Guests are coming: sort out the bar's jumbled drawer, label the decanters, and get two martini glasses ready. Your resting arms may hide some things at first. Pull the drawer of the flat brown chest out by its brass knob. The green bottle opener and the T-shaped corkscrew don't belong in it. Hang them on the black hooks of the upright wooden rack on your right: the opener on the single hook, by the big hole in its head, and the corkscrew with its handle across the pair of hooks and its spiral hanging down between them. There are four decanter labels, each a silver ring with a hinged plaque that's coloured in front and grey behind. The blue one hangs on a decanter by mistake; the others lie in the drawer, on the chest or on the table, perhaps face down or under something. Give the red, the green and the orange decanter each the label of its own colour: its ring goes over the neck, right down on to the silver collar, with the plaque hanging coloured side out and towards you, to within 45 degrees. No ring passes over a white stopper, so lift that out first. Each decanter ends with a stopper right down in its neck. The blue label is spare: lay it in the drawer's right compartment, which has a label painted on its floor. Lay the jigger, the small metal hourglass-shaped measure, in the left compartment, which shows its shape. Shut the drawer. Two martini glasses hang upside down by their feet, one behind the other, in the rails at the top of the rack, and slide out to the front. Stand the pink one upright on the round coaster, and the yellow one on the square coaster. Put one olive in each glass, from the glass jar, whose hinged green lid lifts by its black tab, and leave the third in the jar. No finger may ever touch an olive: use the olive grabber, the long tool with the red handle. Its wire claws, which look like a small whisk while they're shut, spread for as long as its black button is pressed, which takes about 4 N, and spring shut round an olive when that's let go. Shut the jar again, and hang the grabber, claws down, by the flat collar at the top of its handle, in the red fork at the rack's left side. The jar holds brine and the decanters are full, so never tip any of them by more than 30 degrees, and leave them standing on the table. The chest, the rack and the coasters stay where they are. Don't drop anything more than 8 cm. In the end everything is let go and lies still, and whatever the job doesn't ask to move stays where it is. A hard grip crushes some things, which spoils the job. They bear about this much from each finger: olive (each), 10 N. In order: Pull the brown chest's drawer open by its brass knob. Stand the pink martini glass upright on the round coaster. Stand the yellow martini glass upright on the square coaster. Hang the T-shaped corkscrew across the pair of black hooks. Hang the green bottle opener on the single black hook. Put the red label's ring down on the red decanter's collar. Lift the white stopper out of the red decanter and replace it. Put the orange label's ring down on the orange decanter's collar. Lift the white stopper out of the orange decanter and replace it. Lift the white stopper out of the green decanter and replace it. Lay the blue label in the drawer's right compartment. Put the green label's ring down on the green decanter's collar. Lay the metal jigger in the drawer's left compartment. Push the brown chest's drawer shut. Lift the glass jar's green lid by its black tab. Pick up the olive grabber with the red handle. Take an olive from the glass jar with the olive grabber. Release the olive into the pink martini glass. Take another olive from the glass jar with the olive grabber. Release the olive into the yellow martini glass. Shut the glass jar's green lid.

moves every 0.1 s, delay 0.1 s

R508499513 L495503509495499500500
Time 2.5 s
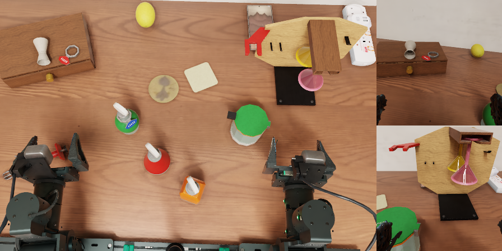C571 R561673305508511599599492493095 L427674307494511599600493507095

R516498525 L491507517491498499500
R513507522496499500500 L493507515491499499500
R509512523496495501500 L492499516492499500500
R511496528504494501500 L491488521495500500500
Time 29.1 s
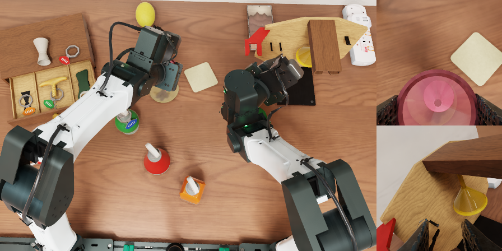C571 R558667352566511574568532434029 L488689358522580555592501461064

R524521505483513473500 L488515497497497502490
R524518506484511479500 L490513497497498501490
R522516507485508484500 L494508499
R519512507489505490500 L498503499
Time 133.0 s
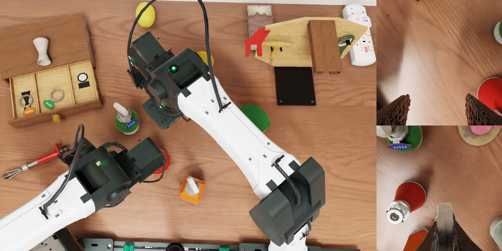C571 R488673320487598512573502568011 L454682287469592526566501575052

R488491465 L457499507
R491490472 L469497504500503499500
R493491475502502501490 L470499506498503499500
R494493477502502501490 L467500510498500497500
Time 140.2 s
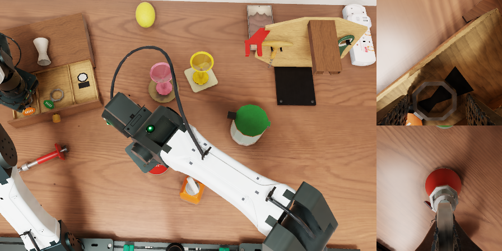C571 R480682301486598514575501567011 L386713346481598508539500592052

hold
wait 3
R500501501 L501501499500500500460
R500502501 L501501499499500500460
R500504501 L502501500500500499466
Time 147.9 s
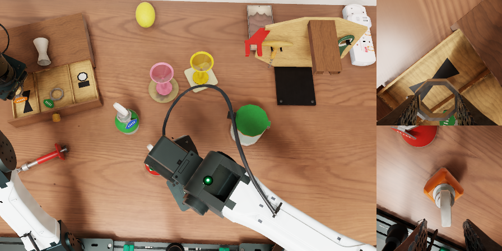C571 R503677281491599514587500549032 L385699347481598508540500592036

R502496501
R501498501
hold
hold
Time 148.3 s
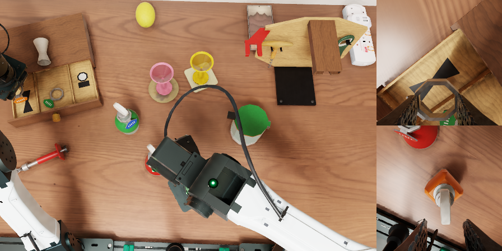C571 R503676281490598516587501549032 L385700347481598508540500592036

hold
R500506501
R500512501
R501517499
R501517499
R501515499
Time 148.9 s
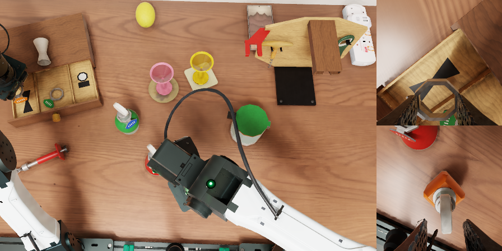C571 R503680282490598516587501549032 L385700347481598508540500592036

R501510499
R501509499
R500508500
R500508500
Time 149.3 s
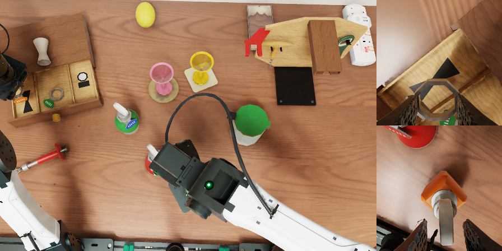C571 R503684282490598516587501549032 L385700347481598508540500592036

R501508500
R501508500
R500506499
R500503499
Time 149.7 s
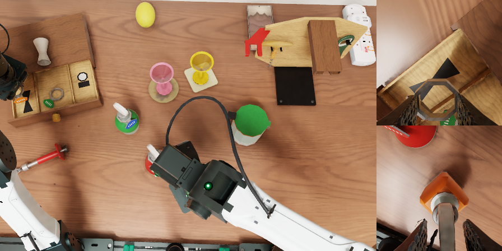C571 R503687282490598516587501549032 L385700347481598508540500592036

hold
hold
hold
R500501500500500499467
R500501500500500500467
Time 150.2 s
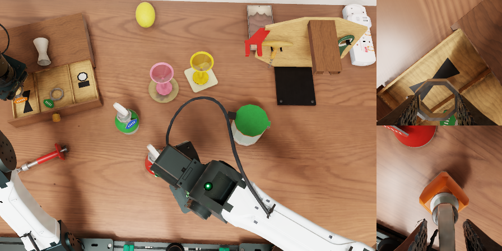C571 R503687282490598516587501549022 L385700347481598508540500592036

R500501500500500500489
R500501500500500500490
R500501500500500500490
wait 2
L512494495500501500490
L524487489500503500490
L523485490501503501490
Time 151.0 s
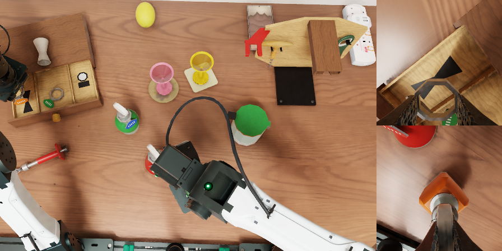C571 R503687282490598517587501549011 L386700345481598507540501592036

L529480492503504501490
L534481490502505501490
L539482487501505501490
L530486492501504501490
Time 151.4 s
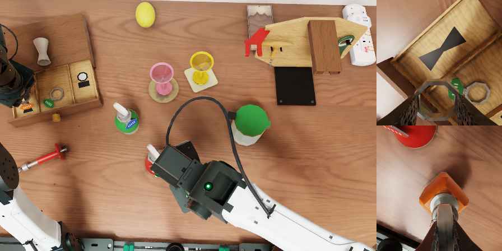C571 R503687282489598517587501549011 L395694340482598508544501590036

R499499500 L529487491501504501490
R499498501 L531489487500504501490
R498496502 L538487484500505501490
R498496502 L529488490501503501490
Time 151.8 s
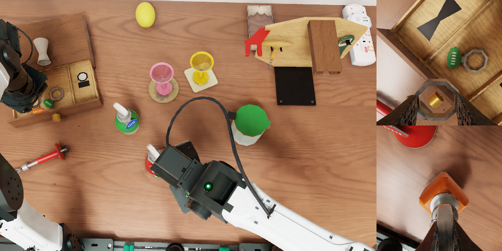C571 R503687282489598517587501549011 L405690335483598509549500587036

R497492502 L528488490501503502490
R496489503 L530490487500503502490
R495485504 L537489483500505502490
R494485504 L527490489501503502490
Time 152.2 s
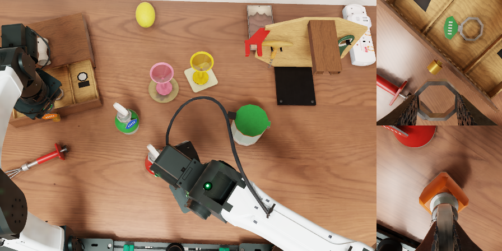C571 R503687282490598516587501549011 L415686330483598510554500584036

R493481504 L526490489501502502490
R494478504 L529492486500503502490
R493475504 L537492482499504502490
R493479504502500502490 L527492488501503502490
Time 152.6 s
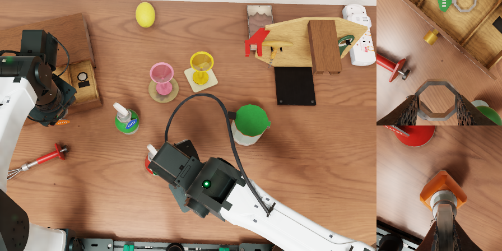C571 R504684282491598515587500549011 L425682325484598511558500581036

R495477507502500502490 L526493489501502502490
R498474509 L529494486500502502490
R498470511502500503490 L536493483500504502490
R497475511502499503490 L527494488
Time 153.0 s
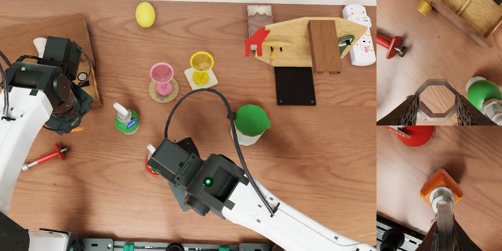C571 R504680282492598515588500548011 L436680319485598512563500578036

R503481520501499503490 L526495488501502502490
R509484528 L529496486501502502490
R513484534 L536496482500504502490
R506486524500496502490 L526496488
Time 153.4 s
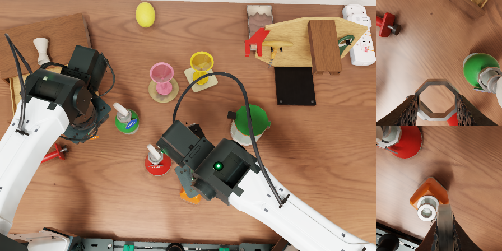C571 R508677289492598517589499545011 L446677314485598513567500574036

R506486525500494503490 L526496488501501502490
R508487529500495503490 L530496487502502502490
R513486536500495503490 L538495484502503501490
R507487527501495503490 L527495490503501501490
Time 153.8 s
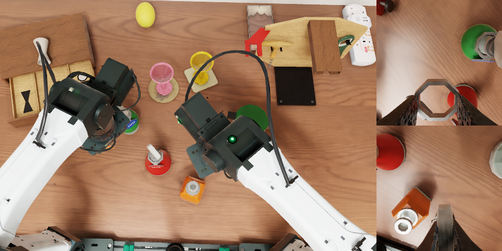C571 R514676299493598517589498545011 L456677308485598512571502570036

R506487527501494503490 L527495491503501501490
R508486531501495504490 L532494490503502501490
R512486539501496504490 L540493487503504500490
R507487529501495504490 L531493494504502500490
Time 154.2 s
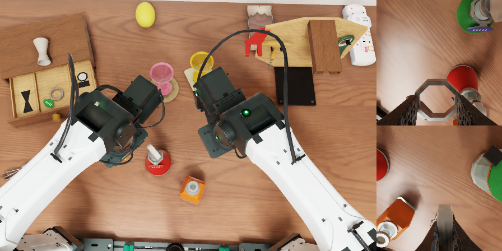C571 R519675308494598517589498545011 L466677301486598512575503567036

R506487528501494503490 L532496494503501500490
R508486532501495504490 L535499492502502501490
R513486539501496504490 L543500489502503501490
R509488528501496503490 L533500493
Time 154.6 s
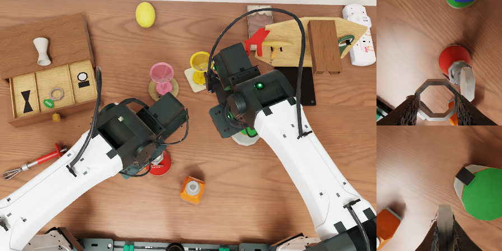C571 R525674318493598517589498545011 L476675296488598514578501563036

R500489515501495503490 L533501493502501501490
R494488506501495504490 L536501491502502501490
R494488504501497504490 L544502487502504501490
R494489504501498504490 L534502491502503501490
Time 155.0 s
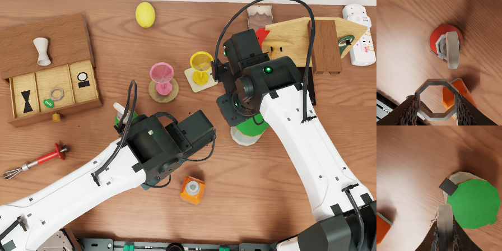C571 R528674323493598517588498547011 L486676291488598515581501559036

R495489504501498504490 L534504491502502501490
R495489504501498504490 L535505491502502501490
R496492503501499503490 L537507489502503501490
R497496502 L531507491501503501490
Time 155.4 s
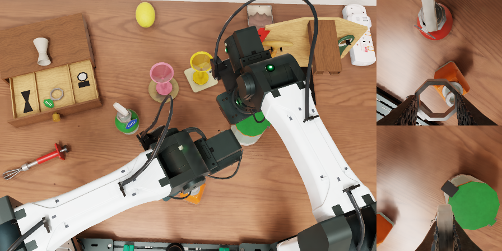C571 R527672323491598518587499548011 L495677286489598515583501555036

R498499500 L525509495
R499499500 L522511497
L519513498
L517512499502501500490
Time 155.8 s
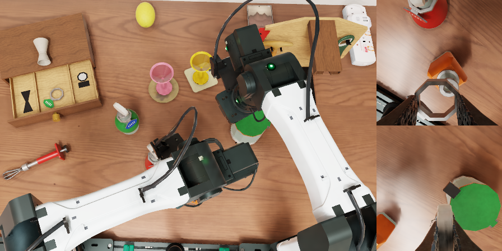C571 R526672324490598518587501549011 L500679283488598515584502554036

L513512500
L510513500
L507516500
L504519499500501503490
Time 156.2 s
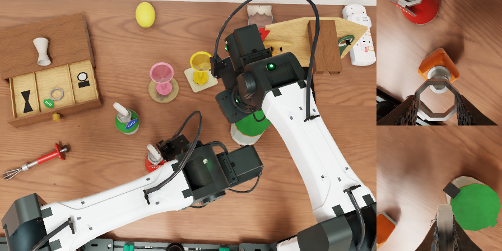C571 R526672324489598518587501549011 L503680283491598517584498554036

L503520498500501504490
L503517498500501504490
L504514498500501504490
L504512499500501503490
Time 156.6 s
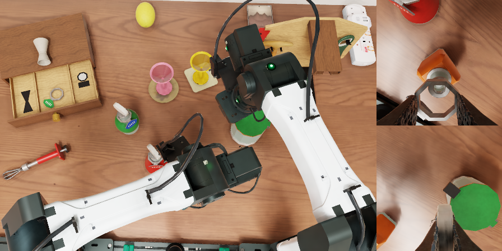C571 R526672324489598518587501549011 L503682283491598517584499554036

L504512499500501503490
L504511498500501503490
L504511498500501504490
L503509499500501503490
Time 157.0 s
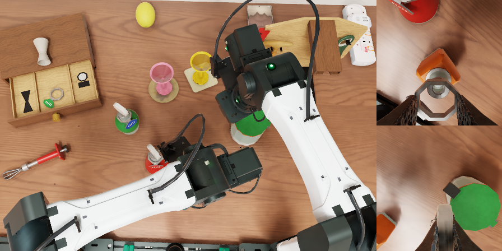C571 R526672324489598518587501549011 L504684283490598516585500553036

L502505500
hold
hold
hold
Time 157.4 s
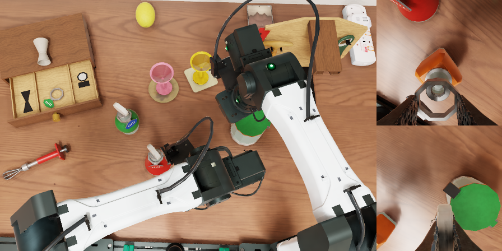C571 R526672324489598518587501549011 L504686282488598516585501553036

hold
hold
L501503499
L501506498
L500507498
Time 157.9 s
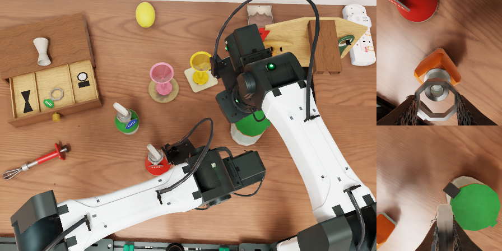C571 R526672324489598518587501549011 L505686282489598517585500553036

L499508498
L499508499
L499510498
L499509498
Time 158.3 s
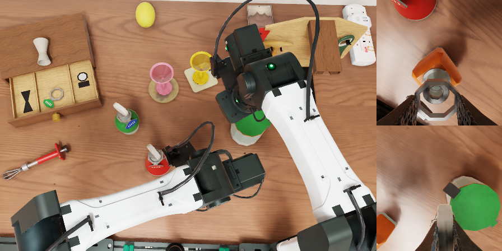C571 R526672324489598518587501549011 L505688282489598517585500553036

L499506499
L499504499
L499502499
L499502500
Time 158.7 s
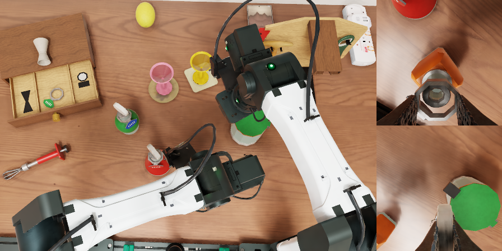C571 R526672324489598518587501549011 L505689282489598517585501553036

L499502500
L499502500
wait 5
L500501500
L500502500
L500504500
L499505500
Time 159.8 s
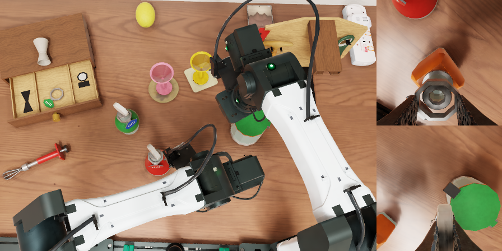C571 R526672324489598518587501549011 L505690282489598517585501553036

L499506500
L499507500
L500506500
L500503500
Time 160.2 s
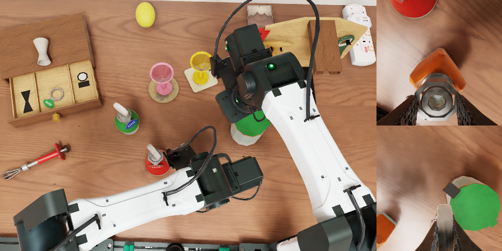C571 R526672324489598518587501549011 L505693282489598517585501553036

hold
hold
hold
L500502500
L500504500
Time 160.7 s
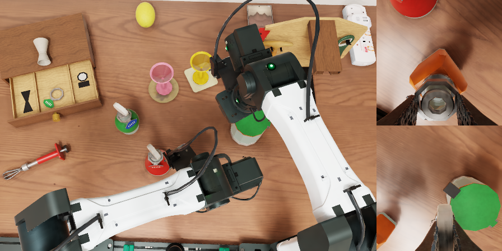C571 R526672324489598518587501549011 L505693282488598517585501553036

L500508500
L499510499
L499508499
L498506499
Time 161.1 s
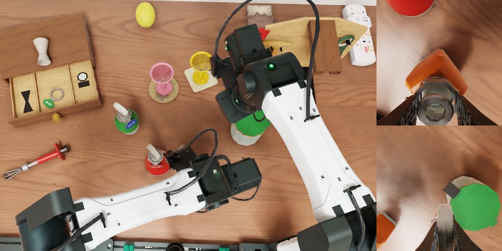C571 R526672324489598518587501549011 L505696282489598517585501553036

L500502500
hold
L500500500500500500517
L500500500500500500517
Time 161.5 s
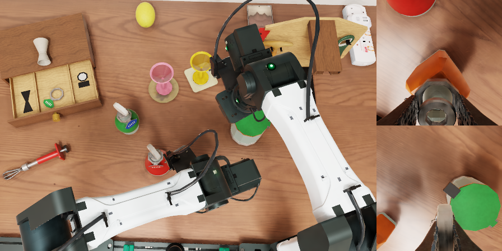C571 R526672324489598518587501549011 L504697282488598517585501553036

L500500500500500500515
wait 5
L501497501
L502494502
L504485503501499499500
L506476504
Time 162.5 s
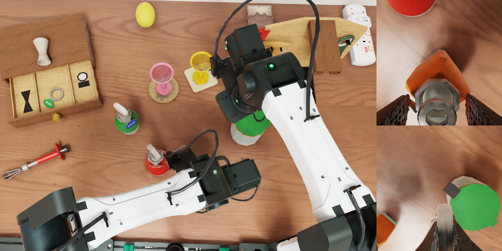C571 R526672324489598518587501549011 L504697282487598516585502553052

L507462507502499497500
L505454508502499497500
L505464508502499496500
L497466512502500495500
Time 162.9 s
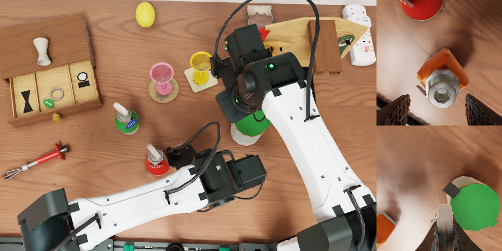C571 R526672324489598518587501549011 L504689281485598515585505553052

L485464515502500496500
L482460518502500495500
L480458520504501493500
L475460522504502493500
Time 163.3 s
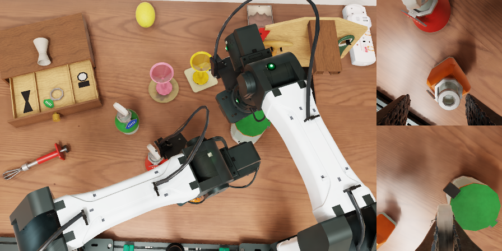C571 R526672324489598518587501549011 L499682285483598514584506555052

L470463522503502495500
R496500492 L466470523503503496500
R491500483 L465477524503504496500
R489500477 L464482522503504496500
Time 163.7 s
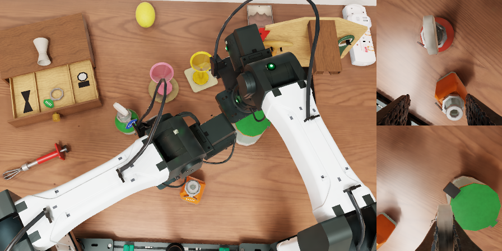C571 R526672324489598518587501549011 L491675291486598515583504556052

R486499466 L462492520502504498500
R486499462 L463499519502505498500
R486499460 L463503518501505499500
R487501460 L464508516501505499500
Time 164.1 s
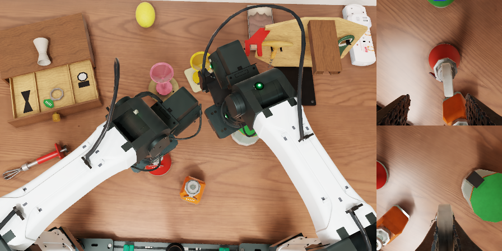C571 R519671314488598517586501551011 L478675301487598516582502557052

R487502459499503499490 L466512515501505498500
R488503459499503498490 L468514513501505499500
R488503459499503498490 L480506507500505498500
R488503459499504498490 L491498502501505498500
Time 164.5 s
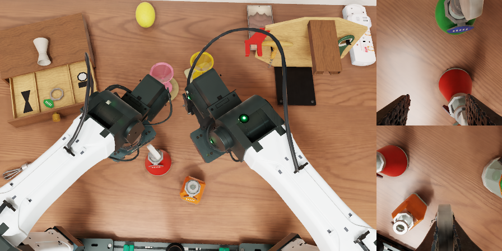C571 R512670302488598517585502552011 L467682307486598516583503556052

R490503461500504499490 L499492500502504497500
R492504464500505499490 L500492499502503497500
R494505469500505498490 L500491499502502497500
R496506473500505498490 L500491499502501497500
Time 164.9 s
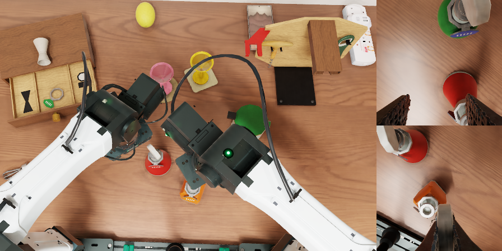C571 R506669290487598516585502552011 L466682307486598516584503554052

R499507480500504498490 L499493500502501497500
R503511486500504498490 L499496500
R505513491501503498490
R505515493
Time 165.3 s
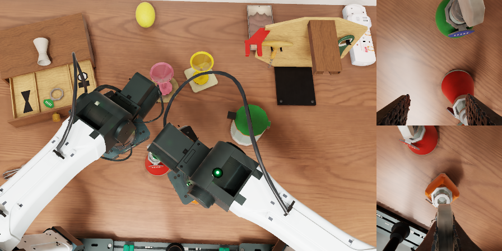C571 R503671284489598516586502550011 L465680307489598517585500553052

R504513496
R505512497
R505512498
R505513498
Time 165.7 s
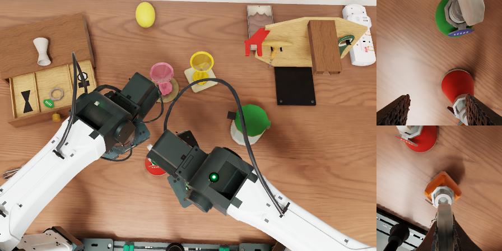C571 R503674283489598516587502549011 L465680307490598517585500553052

R504511498
R505508498
R504505498
R505505498
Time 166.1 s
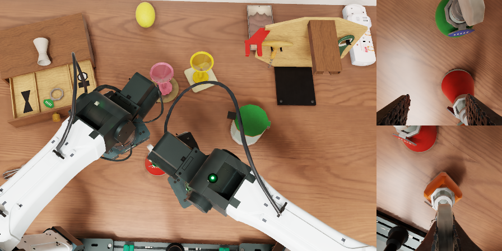C571 R503676283489598516587502549011 L465680307490598517585500553052

R505504498
R504504498
R503502499
R502502500
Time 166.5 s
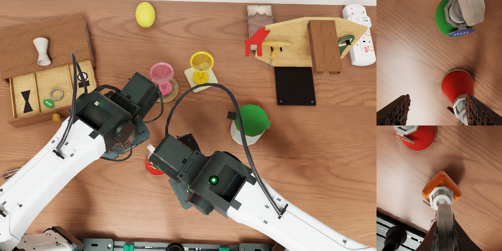C571 R504677283490598516587501549011 L465680307490598517585500553052

R502501500
hold
hold
hold
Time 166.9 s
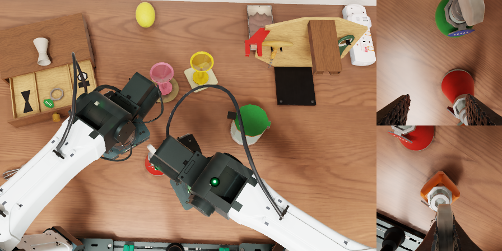C571 R504677283490598517587500549011 L465680307490598517585500553052

hold
R499504498
R499507497
R499507496
R500507498
R500507499
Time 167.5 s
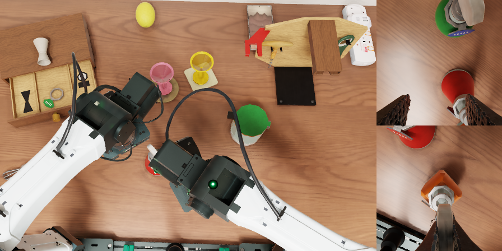C571 R504679282490598517587500549011 L465680307490598517585500553052

R500508499
R500508499
R500506499
R500503499
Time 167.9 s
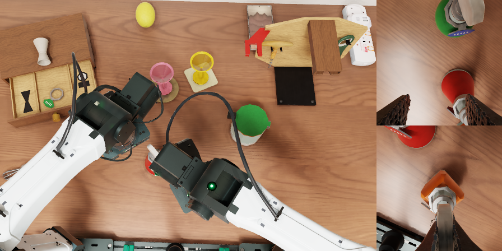C571 R504682281490598517587500549011 L465680307490598517585500553052

hold
hold
hold
R500501501
R500502501
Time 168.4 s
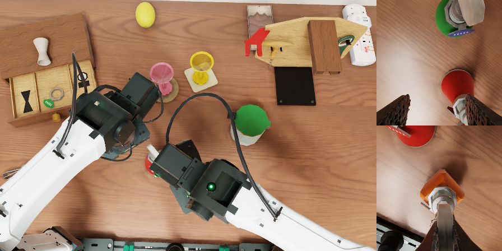C571 R504682281490598517587500549011 L465680307490598517585500553052

R500504500
R500505500
R500507500
R500508500
